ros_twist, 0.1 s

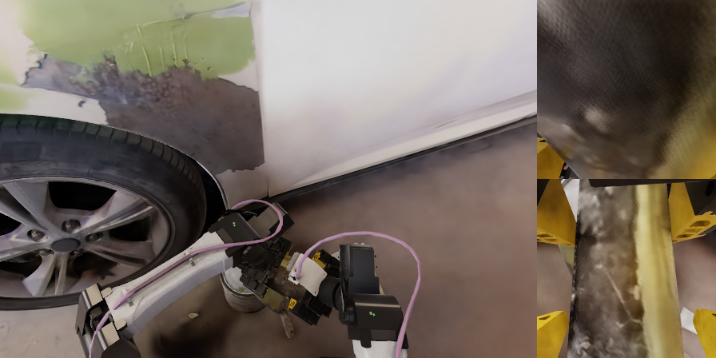R 187 -168 232, 49 40 -77, 82 -52 24, 94. L 229 -97 206, 10 -35 -93, 80 -53 28, 88. Camera -43 -56 872, 65 -4 -76, -2 -100 3

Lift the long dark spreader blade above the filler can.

right_twist: {linear: {x: 0.001, y: -0.003, z: 0.006}, angular: {x: -0.02, y: -0.03, z: -0.02}}
right_gripper: {position: 0.094}
left_twist: {linear: {x: 0.000, y: 0.000, z: 0.000}, angular: {x: 0.00, y: 0.00, z: 0.00}}
left_gripper: {position: 0.075}
